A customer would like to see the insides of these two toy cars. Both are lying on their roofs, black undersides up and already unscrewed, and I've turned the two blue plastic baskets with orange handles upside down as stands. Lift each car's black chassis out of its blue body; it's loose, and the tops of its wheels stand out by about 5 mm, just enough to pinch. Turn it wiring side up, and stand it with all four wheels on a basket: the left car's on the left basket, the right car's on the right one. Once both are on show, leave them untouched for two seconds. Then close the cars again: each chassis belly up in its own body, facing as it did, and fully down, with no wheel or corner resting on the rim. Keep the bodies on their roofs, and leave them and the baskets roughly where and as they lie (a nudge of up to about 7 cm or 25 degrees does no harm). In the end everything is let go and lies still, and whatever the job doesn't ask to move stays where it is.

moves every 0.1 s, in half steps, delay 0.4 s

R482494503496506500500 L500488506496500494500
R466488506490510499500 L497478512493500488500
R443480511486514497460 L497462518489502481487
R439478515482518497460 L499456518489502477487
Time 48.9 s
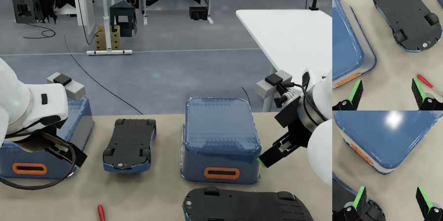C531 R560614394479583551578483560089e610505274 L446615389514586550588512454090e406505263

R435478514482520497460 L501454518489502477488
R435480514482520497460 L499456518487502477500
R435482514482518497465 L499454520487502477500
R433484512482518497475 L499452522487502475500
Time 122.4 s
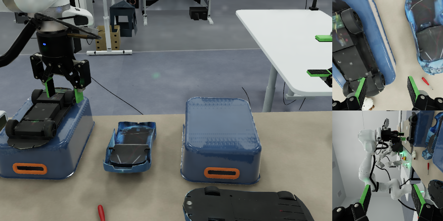C531 R578566418400500497500600499076e627516316 L435600425499600499596501472076e423518308

L477502517500490498500
L479502513500490498500
L485502509500492500500
L492502508
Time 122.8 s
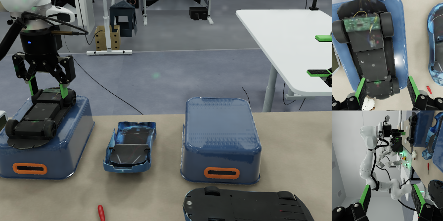C531 R578566418400500497500600499076e627516316 L425601431499600499599501486076e421521312

L490500507500496500500
L488500507500494498500
L490500505498494498500
L490502507498494498500
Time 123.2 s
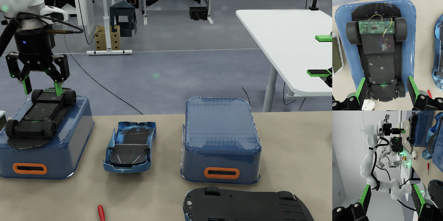C531 R578566418400500497500600499076e627516316 L422601433499600500600501491076e421522314

L492500508
hold
hold
hold
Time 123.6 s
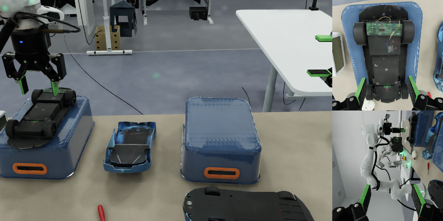C531 R578566418400500497500600499076e627516316 L419602434499600499600501496076e421523315

hold
hold
hold
hold
L502514500
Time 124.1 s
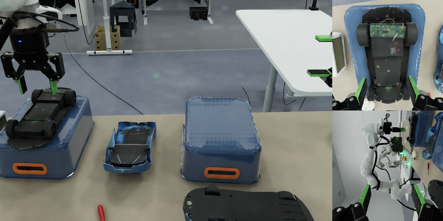C531 R578566418400500497500600499076e627516316 L418602435500600499600500496076e420524316

L502526500
L502542500
L500542500
L500536500
L500522502
L502518502
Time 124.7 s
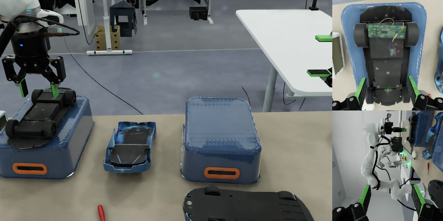C531 R578566418400500497500600499076e627516316 L419606434500600499600500496076e421524317

L502518500
L502520500
L500516500
L500514500
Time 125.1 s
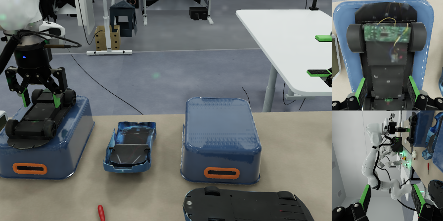C531 R578566418400500497500600499076e627516316 L419612434500600499600500496076e421525317

L500510500
L502510502
L502510502
L500508502502500500460
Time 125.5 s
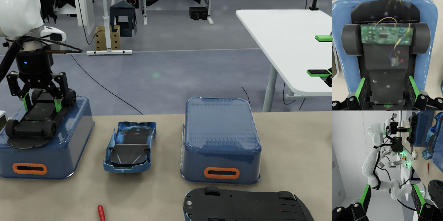C531 R578566418400500497500600499076e627516316 L419615434500600499600500496076e422525318

L500504500502500500460
L500500498502500498460
L502498498500500498460
L502500500500500500460
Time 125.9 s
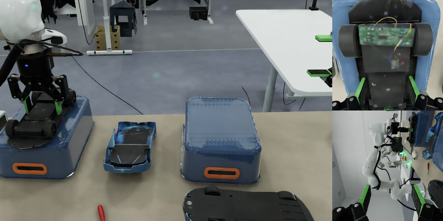C531 R578566418400500497500600499076e627516316 L419616434500600499600500496075e422525318

L502500500500500500460
L500500500500500500460
hold
hold
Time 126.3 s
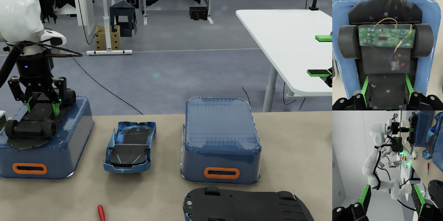C531 R578566418400500497500600499076e627516316 L419617434500600499600500496062e422525318

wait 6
R490502495 L500492500
R480504491 L500482500
R459508482500500500460 L512464497500500494490
R445510477500500500460 L526452494501500486490
R441510475500500500460 L549454489499500474490
R447510477502502500468 L559464485500500468490
